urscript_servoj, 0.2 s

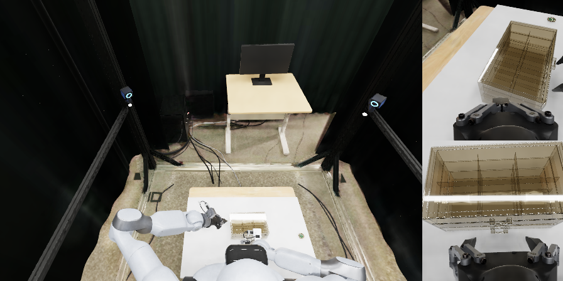R joints -34 43 -47 116 98 -13 66, 350 -134 44, 42 1 -91, 1 -100 0, 89. L joints -16 -46 91 -100 -70 11 -2, 448 8 107, 28 -62 -74, -91 -42 0, 0. Camera -63 58 1365, 69 3 -72, 2 -100 -3
servoj([-0.5865, 0.7420, -0.8201, 2.0329, 1.7089, -0.2301, 1.1453]) # right
rq_move(2) # right
servoj([-0.2724, -0.7950, 1.5817, -1.7448, -1.2166, 0.1940, -0.0383]) # left
rq_move(255) # left

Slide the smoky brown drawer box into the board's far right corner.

servoj([-0.5755, 0.7530, -0.8271, 1.9752, 1.6940, -0.2559, 1.0864]) # right
rq_move(0) # right
servoj([-0.2230, -0.8394, 1.5885, -1.6850, -1.2067, 0.1632, -0.0542]) # left
